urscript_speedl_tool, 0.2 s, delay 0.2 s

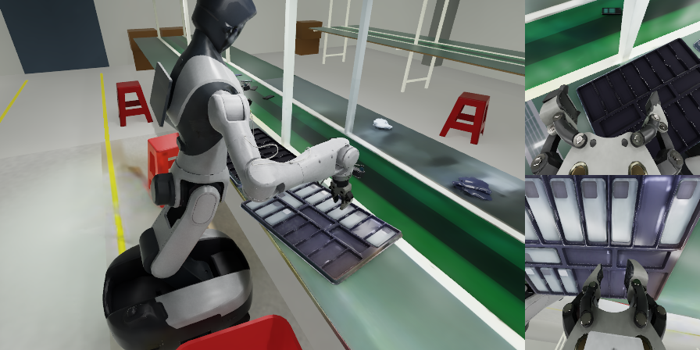R 304 737 1004, 15 97 17, 64 3 -77, 40. L -68 646 1810, 82 57 2, 2 0 -100, 121. Camera 856, 0 52 86, 100 0 0

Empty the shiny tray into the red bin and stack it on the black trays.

speedl(in_tool([-0.025, -0.013, 0.105, 0.00, -0.24, 0.03]), a=5) # right
rq_move(170) # right
speedl(in_tool([0.000, 0.000, 0.000, 0.00, 0.00, 0.00]), a=5) # left
rq_move(0) # left
